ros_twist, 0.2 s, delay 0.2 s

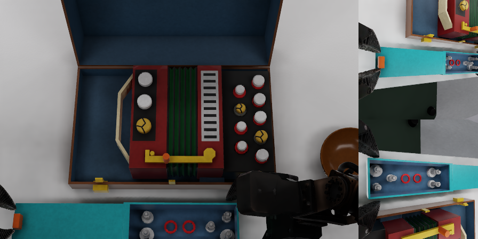R 305 -62 28, 0 57 -82, 100 1 1, 73. L 299 273 60, 2 -57 -82, -100 -4 0, 29. Camera 159 0 861, 36 2 -93, 3 -100 -1

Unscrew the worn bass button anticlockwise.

right_twist: {linear: {x: -0.002, y: 0.000, z: 0.035}, angular: {x: 0.00, y: 0.02, z: 0.00}}
right_gripper: {position: 0.074}
left_twist: {linear: {x: -0.004, y: -0.003, z: 0.036}, angular: {x: 0.00, y: 0.00, z: 0.00}}
left_gripper: {position: 0.030}
